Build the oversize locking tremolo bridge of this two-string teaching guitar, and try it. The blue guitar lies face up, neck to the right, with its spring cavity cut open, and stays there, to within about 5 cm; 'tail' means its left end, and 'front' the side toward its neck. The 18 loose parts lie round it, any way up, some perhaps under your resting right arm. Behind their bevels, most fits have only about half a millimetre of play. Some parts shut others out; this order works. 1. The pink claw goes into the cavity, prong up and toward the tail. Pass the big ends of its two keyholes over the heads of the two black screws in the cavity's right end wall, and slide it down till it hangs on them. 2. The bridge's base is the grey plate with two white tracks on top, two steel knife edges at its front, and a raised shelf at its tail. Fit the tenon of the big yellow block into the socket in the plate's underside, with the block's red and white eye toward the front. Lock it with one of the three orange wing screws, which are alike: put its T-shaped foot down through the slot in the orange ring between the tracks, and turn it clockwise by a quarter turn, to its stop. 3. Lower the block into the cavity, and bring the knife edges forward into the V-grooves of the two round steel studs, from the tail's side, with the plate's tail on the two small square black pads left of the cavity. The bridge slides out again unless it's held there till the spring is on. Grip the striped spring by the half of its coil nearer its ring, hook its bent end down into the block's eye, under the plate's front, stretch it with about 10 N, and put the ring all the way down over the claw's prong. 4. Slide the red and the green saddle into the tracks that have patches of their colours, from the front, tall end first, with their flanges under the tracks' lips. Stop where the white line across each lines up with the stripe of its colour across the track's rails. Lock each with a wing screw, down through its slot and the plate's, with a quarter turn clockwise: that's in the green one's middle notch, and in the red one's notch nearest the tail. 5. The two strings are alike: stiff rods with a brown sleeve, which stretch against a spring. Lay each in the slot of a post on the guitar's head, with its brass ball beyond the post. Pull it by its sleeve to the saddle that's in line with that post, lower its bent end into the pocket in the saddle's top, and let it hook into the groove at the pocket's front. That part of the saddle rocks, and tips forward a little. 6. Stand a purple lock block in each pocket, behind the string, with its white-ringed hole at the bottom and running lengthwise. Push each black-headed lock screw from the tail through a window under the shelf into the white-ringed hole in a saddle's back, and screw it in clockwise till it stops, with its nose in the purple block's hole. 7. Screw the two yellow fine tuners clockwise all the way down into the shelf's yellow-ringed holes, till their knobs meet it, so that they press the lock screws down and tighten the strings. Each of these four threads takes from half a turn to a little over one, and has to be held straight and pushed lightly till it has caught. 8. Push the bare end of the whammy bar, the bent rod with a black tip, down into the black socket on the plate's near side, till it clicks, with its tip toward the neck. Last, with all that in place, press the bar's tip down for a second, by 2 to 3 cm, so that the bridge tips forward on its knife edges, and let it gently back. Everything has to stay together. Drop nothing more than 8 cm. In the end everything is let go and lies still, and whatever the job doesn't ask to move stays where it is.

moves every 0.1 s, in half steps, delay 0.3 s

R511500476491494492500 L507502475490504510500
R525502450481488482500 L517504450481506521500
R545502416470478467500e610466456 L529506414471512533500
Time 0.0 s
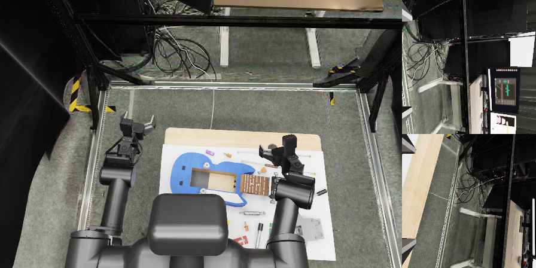C569 R580784353479557579597501525107e568750229 L444779385516523596599499483107e428751246

R554504391462472459500e636446447 L538512388460516543500e423482459
R562504380458466458500 L543506378458522544500e418476482
R557506379455462464500 L545504377458530544500
R561506378454462466500 L544500381459530540500
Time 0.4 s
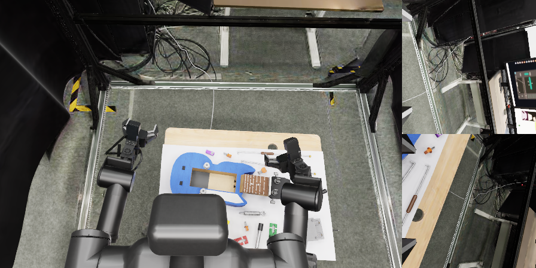C569 R589784338483576563592489538107e583743223 L448782370514547587596516476107e421750241

R561506378454460468500 L545496387459532538500
R563506377453460471500 L543496393463538531500
R540502427471476484500 L528490445478522516500
R541504425470476485500 L515494442475518523500e426414637
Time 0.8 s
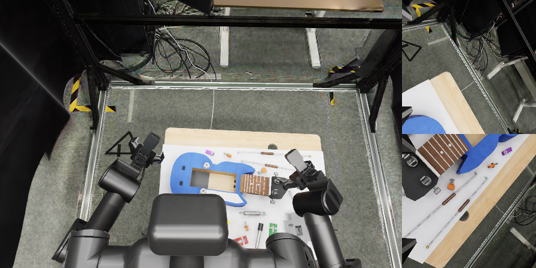C569 R600785313490595531573486566107e607726217 L456785342510578562580530449107e409745245

R537502422468472487500 L519496412459528530500e443396670
R540502427472476488500 L528494369443542539500e460378694
R521504459485488493500 L527486338432554543500e484374699
R510504484495498497500 L519482316421562544500e508368700
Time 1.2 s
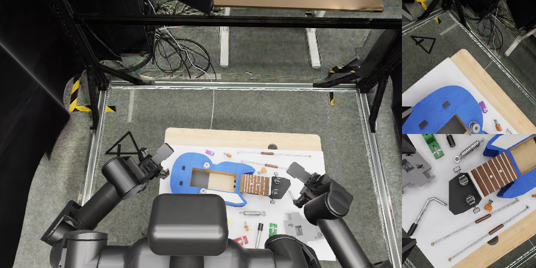C569 R609785297497600507557496582107e618711215 L464788331513586549569527433107e403739258

L504476329425560545500e522374683
L487476352432554543500e533382662
L470476403451538537500e527406620
L465480462476520528500e517436573
